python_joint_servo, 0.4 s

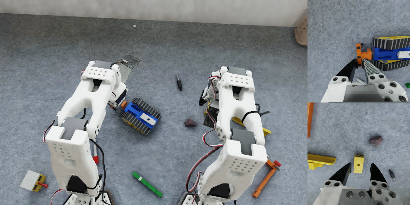R joints 7 17 1 68 82, 229 -143 42, 5 -1 -100, 34 94 0, 31. L joints 5 23 -2 69 -112, 221 80 30, 0 0 -100, -53 -85 0, 7. Camera -2 0 553, 41 -1 -91, 3 -100 3
right.servo_j([0.126, 0.298, 0.023, 1.190, 1.424])
right.gripper.move(0.031)
left.servo_j([0.084, 0.405, -0.033, 1.203, -1.950])
left.gripper.move(0.007)

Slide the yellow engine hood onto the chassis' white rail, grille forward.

right.servo_j([0.150, 0.335, 0.035, 1.188, 1.422])
right.gripper.move(0.032)
left.gripper.move(0.000)
